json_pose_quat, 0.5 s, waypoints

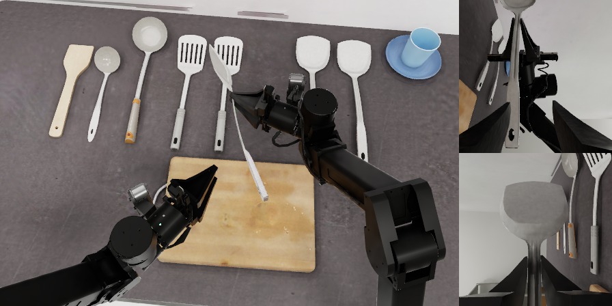R 490 20 160, 36 93 -5, 4 -7 -100, 13. L 294 47 192, 81 -58 -1, 1 0 100, 45. Camera 35 1 854, 43 2 -90, 9 -100 2
{"right": {"position": [0.490, 0.020, 0.160], "rotation": [0.672, -0.716, 0.113, -0.148], "gripper": 0.013}, "left": {"position": [0.294, 0.047, 0.192], "rotation": [0.626, 0.631, 0.325, 0.323], "gripper": 0.045}}

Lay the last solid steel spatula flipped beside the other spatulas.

{"right": {"position": [0.494, 0.019, 0.174], "rotation": [0.687, -0.697, 0.144, -0.146], "gripper": 0.000}, "left": {"position": [0.284, 0.028, 0.186], "rotation": [0.627, 0.628, 0.330, 0.322]}}
